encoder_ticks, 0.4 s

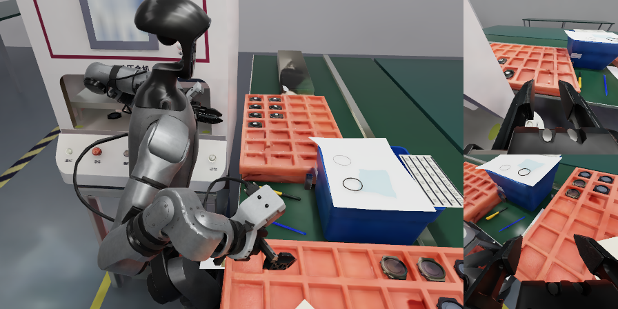R joints 21 -37 -71 -47 27 74 72, 168 -284 182, 76 31 -58, 34 -94 -5, 80. L joints 82 37 24 -49 -45 -24 -8, 138 233 164, 96 -10 -25, -9 -100 3, 36. Camera 33 -637 606, 14 82 -55, 99 -16 0
2285,1623,1242,1513,2352,2888,2869,80,2982,2465,2319,1489,1537,1771,1954,36

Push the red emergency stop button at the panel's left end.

2285,1623,1242,1513,2352,2888,2869,80,3046,2314,2174,1600,1603,1602,1884,0
